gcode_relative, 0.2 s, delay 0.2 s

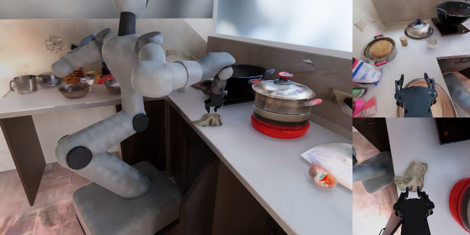R 246 -350 86, 26 39 -88, 89 -45 6, 29. L 254 445 191, 76 -26 -60, -34 -94 -2, 70. Camera -516 -1011 501, 57 71 -42, 78 -63 0

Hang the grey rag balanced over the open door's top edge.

T1 G91 G1 X5.5 Y5.9 Z-8.4 A-1.3 B-0.9 C0.0 S29.5
